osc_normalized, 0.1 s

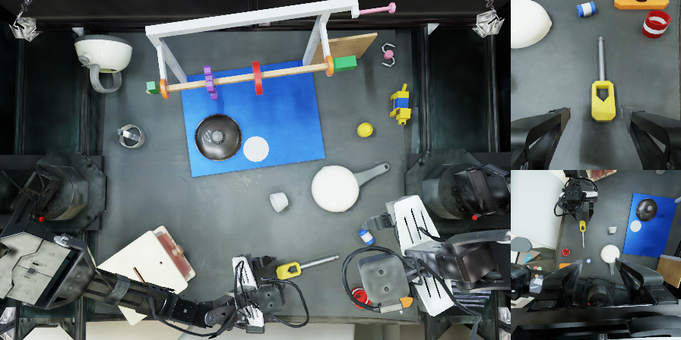R -89 -195 317, -12 38 -92, 96 27 -1, 63. L -194 -52 42, 20 -71 -68, -97 -25 -1, 58. Camera 3 -10 870, 6 1 -100, 0 -100 -1

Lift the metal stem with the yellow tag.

[0.000, 0.000, 0.000, 0.000, 0.000, 0.000, -1.00, 0.000, 0.000, 0.000, -0.003, 0.004, 0.006, -0.83]
